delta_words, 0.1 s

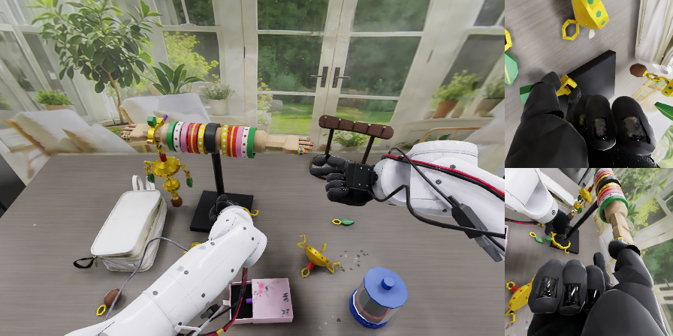R 131 398 430, -78 -10 62, -4 -98 -20, 21, tips -16 -137 204, -5 -158 197, -10 -117 108, 4 -115 106, 15 -113 97. L -81 660 445, -15 99 -4, -20 1 98, 26, tips -15 140 197, -4 161 185, -8 129 111, 4 125 96, 20 119 86. Camera 690, -1 68 73, 100 1 0

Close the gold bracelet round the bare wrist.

R right 0 tipaway 0 open 3t500500500i500500500m500500500l500500500 L up 13 open 2m500500500r500500500l500500500
